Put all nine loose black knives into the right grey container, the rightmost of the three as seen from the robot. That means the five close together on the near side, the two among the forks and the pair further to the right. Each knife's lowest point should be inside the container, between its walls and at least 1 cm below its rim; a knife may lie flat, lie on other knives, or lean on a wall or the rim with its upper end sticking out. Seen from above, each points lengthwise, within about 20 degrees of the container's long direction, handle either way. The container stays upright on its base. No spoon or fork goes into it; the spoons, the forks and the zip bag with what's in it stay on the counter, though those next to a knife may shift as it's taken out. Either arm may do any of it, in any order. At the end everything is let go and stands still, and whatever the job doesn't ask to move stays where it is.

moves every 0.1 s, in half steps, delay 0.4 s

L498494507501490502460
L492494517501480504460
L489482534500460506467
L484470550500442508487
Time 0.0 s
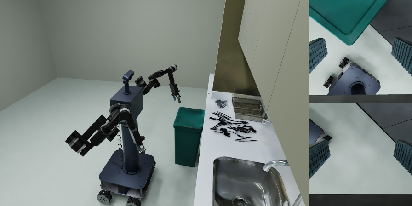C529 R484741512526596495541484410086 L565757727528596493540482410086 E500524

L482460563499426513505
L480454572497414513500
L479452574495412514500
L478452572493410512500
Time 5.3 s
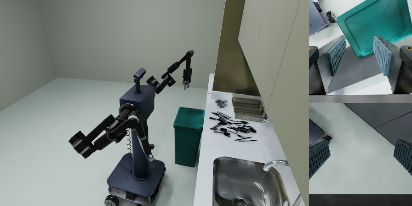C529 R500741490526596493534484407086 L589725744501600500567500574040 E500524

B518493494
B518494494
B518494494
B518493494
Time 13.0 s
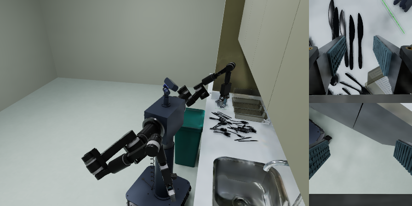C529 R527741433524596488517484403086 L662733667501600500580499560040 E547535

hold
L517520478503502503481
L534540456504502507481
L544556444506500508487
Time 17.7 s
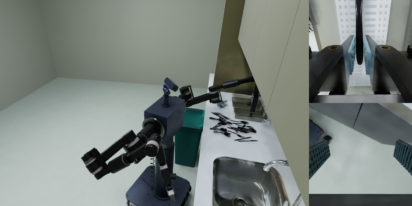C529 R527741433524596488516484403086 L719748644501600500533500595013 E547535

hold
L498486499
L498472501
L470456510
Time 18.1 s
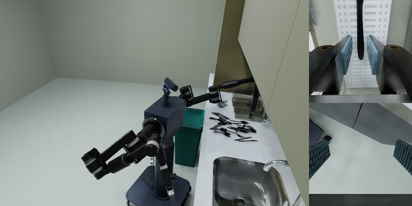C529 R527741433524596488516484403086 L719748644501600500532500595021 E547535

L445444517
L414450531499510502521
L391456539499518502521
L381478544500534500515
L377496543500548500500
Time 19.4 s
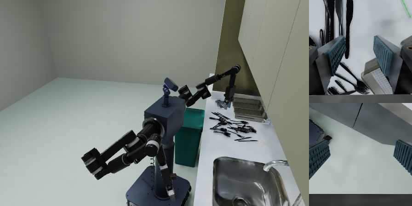C529 R527741433524596488516484403086 L665735660501600500580499560041 E547535

hold
hold
L516518488500500500489
L532538478500500500489
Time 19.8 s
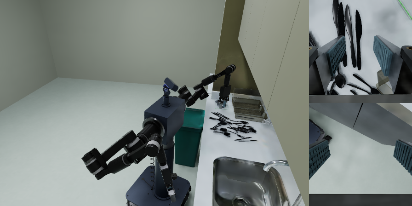C529 R527741433524596488517484403086 L660735662501600500584499555041 E547535

L540556472500500500492
L540564470
L529556479
L513542491
L505526497
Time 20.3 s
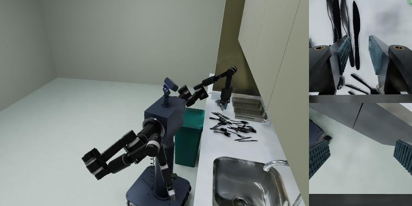C529 R527741433524596488517484403086 L665742659501600500584499554028 E547535

L502514501
L500508500
L500504500
L509502505
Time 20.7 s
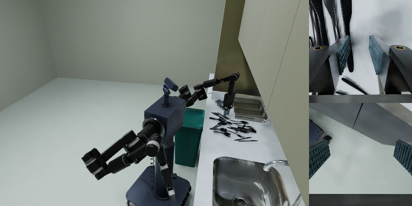C529 R527741433524596488517484403086 L669751656500600500584500555028 E547535

L517502511
L521502513
L523500515
L512490508
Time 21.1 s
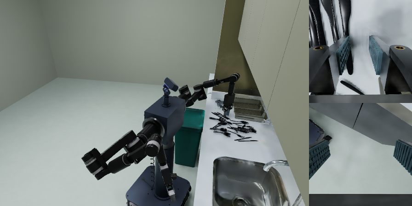C529 R527741433524596488517484403086 L669752656500600500584500554029 E547535

L505482504
L484464510500500500512
L470452518500500500512
L462452522500500500509
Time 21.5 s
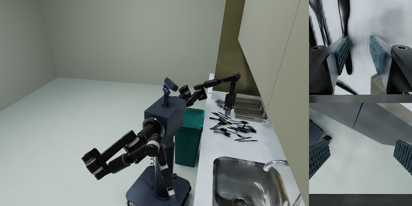C529 R527741433524596488517484403086 L673752658501600500584500554030 E547535

L455456526
L467470519
L482482511
L490492505
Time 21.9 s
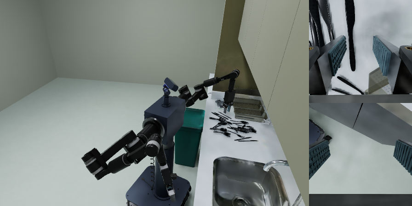C529 R527741433524596488517484403086 L668743661501600500584499554041 E547535

L498498501
hold
hold
L515516477503500503482
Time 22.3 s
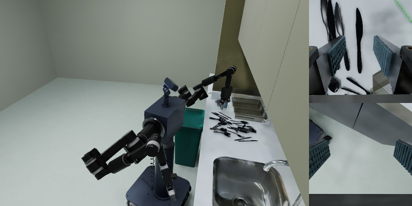C529 R527741433524596488517484403086 L663739665501600500584499554041 E547535

L530532457505500506482
L535544446506500508489
L539552439508500509505
L527544458507500506500
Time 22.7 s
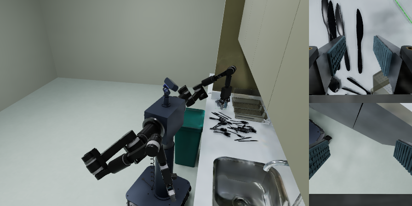C529 R528741433524596488517484403086 L664740663500600501584500555035 E547535

L513534477
L505520491
L502514499
L500508500
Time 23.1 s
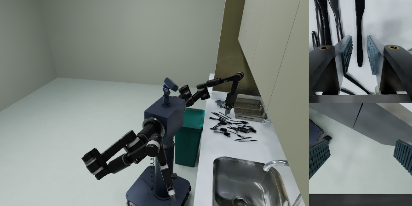C529 R527741433524596488517484403086 L671749651495600505584502554021 E547535

L500506500
L500502500500500500488
L500502500500502500488
L500500500500502500492
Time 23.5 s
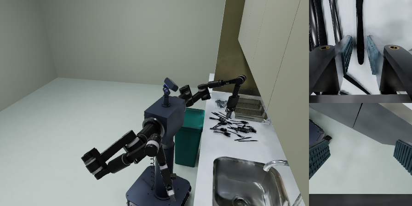C529 R527741433524596488516484403086 L672753650494600506584502555021 E547535

L499494498
L501496498
hold
hold
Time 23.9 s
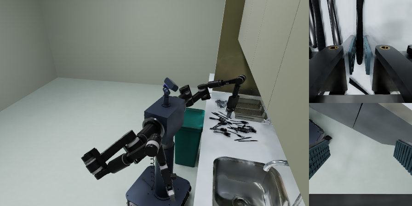C529 R527741433524596488516484403086 L673753650495600506584501555011 E547535

L500486500
L500474500
L500450500502500499500
L500430500503500497500
L501444498
L501462498
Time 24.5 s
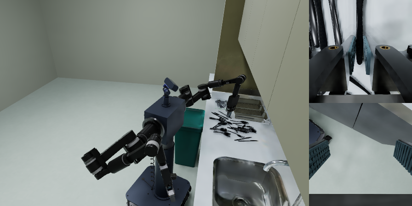C529 R527741433524596488516484403086 L672750650494600506584501554011 E547535

L502482501
L500494500
hold
hold
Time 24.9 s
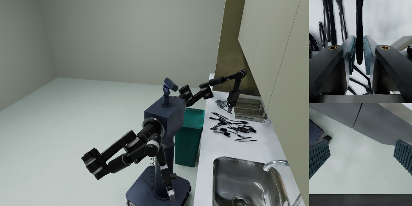C529 R527741433524596488516484403086 L672738650496600507584500554011 E547535

L511492499498496499500
L521486498498492499500
L549480496497480497500
L573474494495470494500
L598480492492462491500
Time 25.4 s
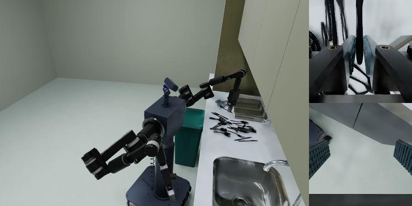C529 R527741433524596488516484403086 L673737650496600506584500555011 E547535

L618486489490454491500
L625490487493450489500
L627492488495450490500
L610512489496458493500
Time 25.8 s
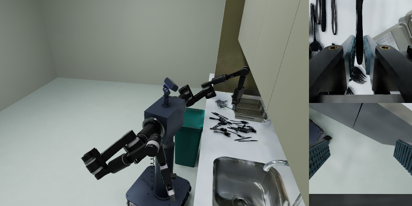C529 R527741433524596488516484403086 L688732649499600502570500571011 E547535

L593532488499464496500
L552558493501480502500
L514578494502494507500
L502562499502498507500
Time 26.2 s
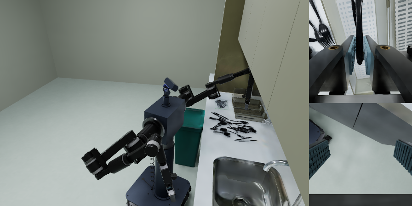C529 R527741433524596488516484403086 L713732648506600497540500591011 E547535

L500536500
L501518498502500501511
L499508502500500500511
L500502500500500500509
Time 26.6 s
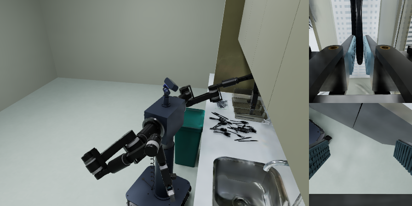C529 R527741433524596488516484403086 L720745647502600499531500595011 E547535

hold
hold
hold
hold
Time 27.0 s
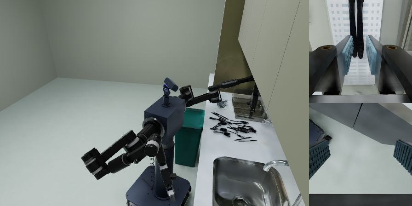C529 R527741433524596488516484403086 L720747647502600499531500595020 E547535

L498484501
L496470501
L463452512
L432440524501502502500
L398454535501512504521
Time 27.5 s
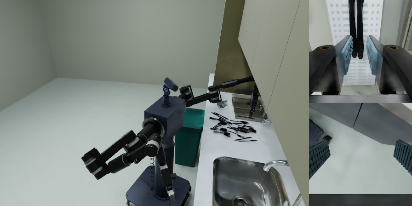C529 R527741433524596488516484403086 L720746647503600499531500595021 E547535

L378468533499522502521
L366486536500532500515
L363500533500540500500
L362504530500542500500
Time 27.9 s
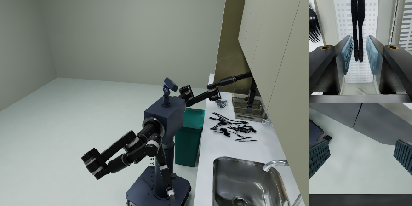C529 R527741433524596488516484403086 L707736650501600500535499594026 E547535

L362502528500540500500
L378504525498536499500
L391502522498534501500
L427500516500522500500
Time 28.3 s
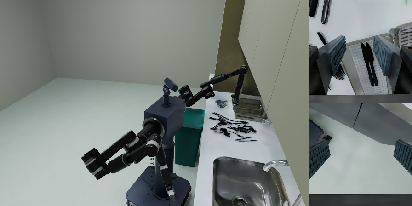C529 R527741433524596488516484403086 L678734656501600500560499580041 E547535

L458500508500512500500
L480500504500506500500
L496500501
hold
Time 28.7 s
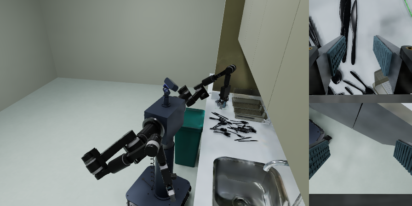C529 R527741433524596488517484403086 L655735661500600500577500564041 E547535

hold
L517520491500500500490
L535540481500500500490
L542556477500500500493
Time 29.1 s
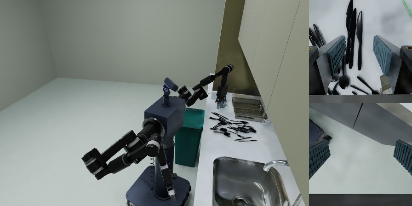C529 R527741433524596488517484403086 L653735662501600500578500562041 E547535

L547566475
L532556483
L516544490
L507528496
L502514501
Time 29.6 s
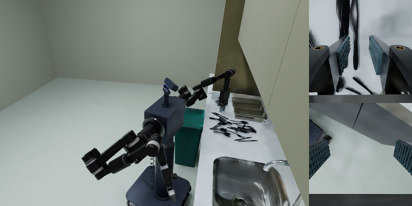C529 R528741433524596488517484403086 L661746657501600500578500562029 E547535

L500508500
L500506500
L505502504
L510500507
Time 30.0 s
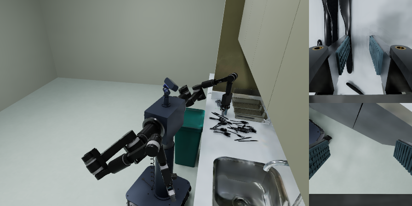C529 R527741433524596488517484403086 L664752656501600500578500562029 E547535

L512502510
L514502510
L508490507
L500500500 B500500500
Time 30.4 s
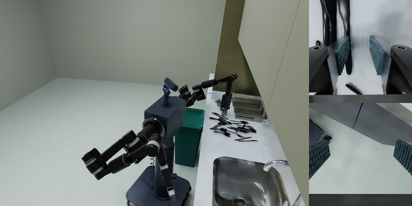C529 R527741433524596488517484403086 L664752656500600499579500562031 E547535

L500500500
L503500505
L503500503
hold
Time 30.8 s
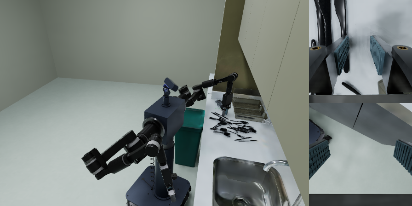C529 R528741433524596488517484403086 L666751657501600499578500563031 E547535

L498484501
L495468503
L470452516500502500511
L445442530500502500511
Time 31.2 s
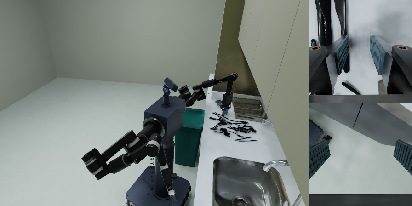C529 R528741433524596488517484403086 L666751657501600499579499562031 E547535

L455456526500500500509
L470474518
L485488508
L498496501
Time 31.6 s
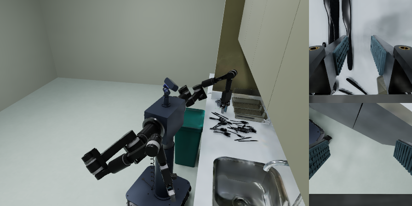C529 R527741433524596488516484403086 L660742660501600500579500561039 E547535

hold
hold
L516516475504500501482
L533532451508500502482
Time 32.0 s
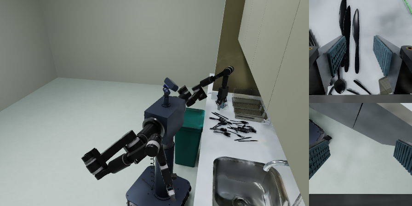C529 R527741433524596488517484403086 L655739663500600500579500561041 E547535

L541544439509500505488
L546552432511500505505
L531544451507502504500
L516534474
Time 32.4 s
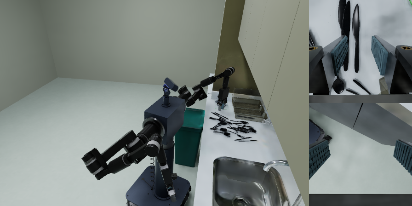C529 R528741433524596488517484403086 L659742658500600503579499562018 E547535

L507522492
L502514499
L500508500
L500506500
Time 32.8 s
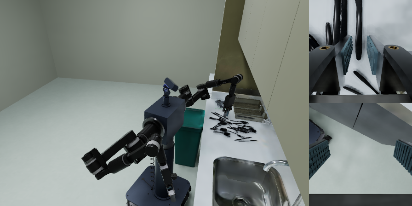C529 R527741433524596488516484403086 L666751647497600507579498561021 E547535

L500502500502500501488
L500500500502500501488
L500500500500498500492
L500500500
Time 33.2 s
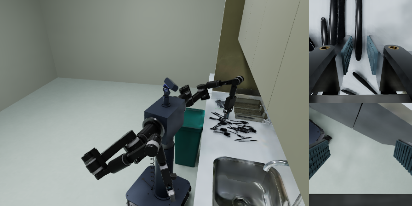C529 R527741433524596488516484403086 L666752647497600507579498561021 E547535

hold
hold
hold
L500486500
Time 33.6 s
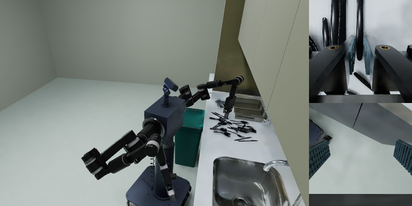C529 R527741433524596488516484403086 L666752647497600507579498561011 E547535

L500472500
L500448500499500502500
L500428500
L501440498498500501500
L501462498
L501480498
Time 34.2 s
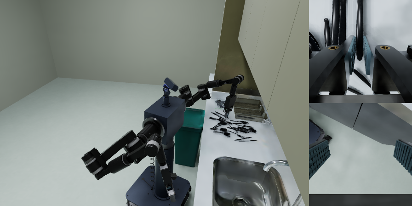C529 R527741433524596488516484403086 L666747647496600507579498562011 E547535

L499494498
hold
hold
hold
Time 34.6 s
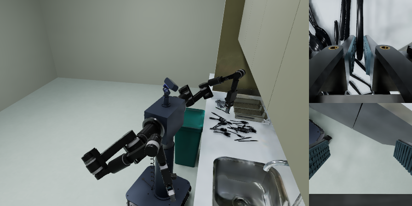C529 R527741433524596488516484403086 L666738647496600506579499562011 E547535

L513494500500496500500
L526488497498492499500
L557478492495484496500
L585472488493476494500
L609478484494466492500
L627484481493462489500
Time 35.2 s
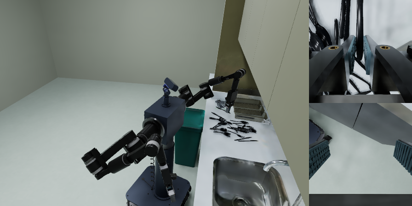C529 R527741433524596488516484403086 L668736647495600506577500564011 E547535

L633488481493462489500
L633490481493460489500
L620506482497462491500
L609522485498468493500
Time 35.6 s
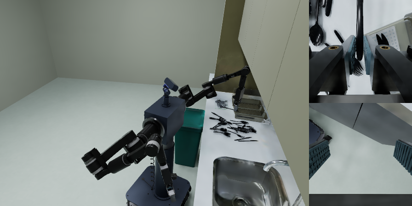C529 R527741433524596488517484403086 L691731644501600499560500580011 E547535

L562554489501482502500
L521582492503492509500
L504564493504500507500
L500544500502500507500
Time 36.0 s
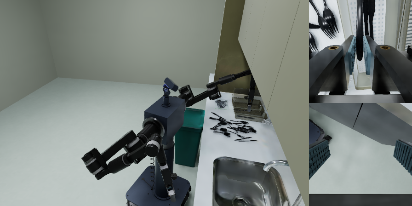C529 R527741433524596488517484403086 L717732641508600497535500594011 E547535

L500522500501500502511
L501508498500500500511
L500502500500500500509
hold
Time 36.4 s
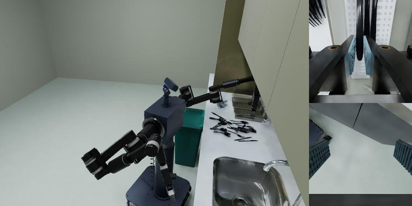C529 R527741433524596488516484403086 L720745640502600499532500595011 E547535

hold
hold
L498488499
L498474501
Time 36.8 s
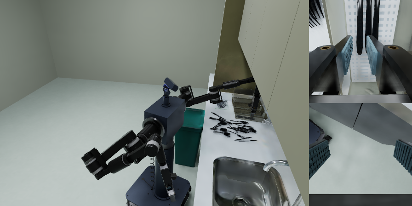C529 R527741433524596488516484403086 L720746640502600500532500595020 E547535

L472460510
L445448517501500502500
L415454533501508504522
L393464537499516502522
L382484540500528500515
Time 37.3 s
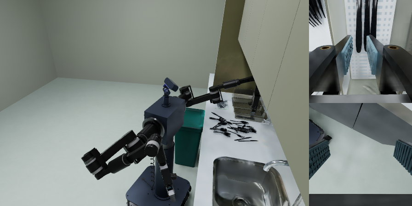C529 R527741433524596488516484403086 L718742640503600500532499595020 E547535

L378496539500536500500
L377502536499540502500
L377502536500540500500
L377502536498540499500
